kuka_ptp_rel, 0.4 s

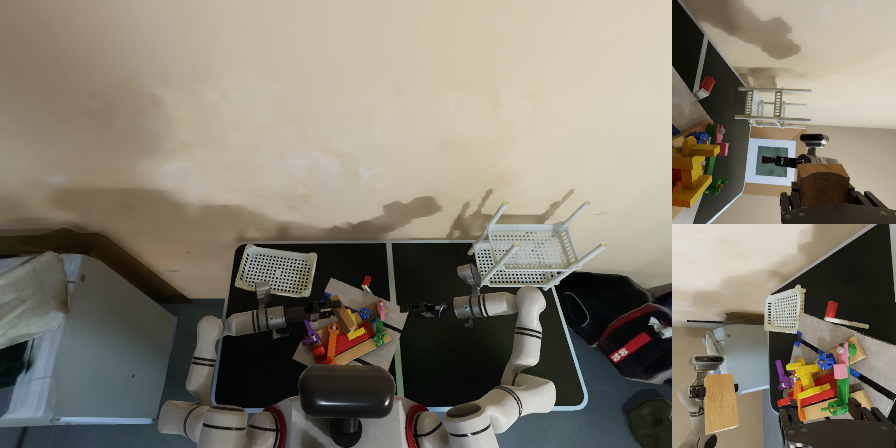R joints 22 85 -70 -67 -80 -106 184, 315 -195 241, 8 84 -54, 0 -54 -84, 62. L joints -8 -101 90 94 63 72 167, 303 25 315, 19 -98 -8, 7 -7 100, 52. Camera -12 21 1329, 50 0 -87, 0 -100 0

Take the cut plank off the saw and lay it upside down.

R: PTP_REL {A1 -1.72, A2 -4.09, A3 -1.30, A4 0.99, A5 -4.22, A6 -1.76, A7 -13.43}
R: GRIP(62.8)
L: PTP_REL {A1 0.44, A2 4.47, A3 2.06, A4 5.83, A5 2.04, A6 -5.16, A7 -34.65}
L: GRIP(10.6)
